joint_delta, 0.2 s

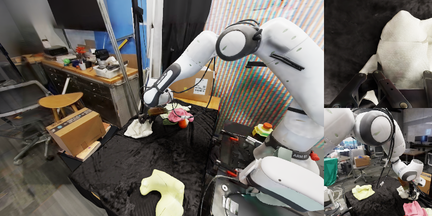R joints -8 53 10 -95 14 153 10, 690 53 29, 11 25 -96, 39 88 27, 52. Camera 283 538 616, 41 -71 -57, -86 -51 2

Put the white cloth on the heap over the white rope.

R509439489459498478522460
